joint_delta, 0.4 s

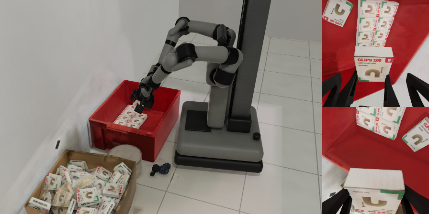R joints -97 18 -115 -95 -116 -20 -11, 439 0 273, 52 27 -81, -85 7 -52, 61. L joints -108 28 -124 -97 -121 -3 5, 422 70 320, 41 -35 -84, 90 0 44, 84. Camera 93 1577 1354, 11 -82 -56, -99 -13 0

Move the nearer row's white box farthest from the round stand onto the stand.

R482501496500461527527484 L500500500500500500500501
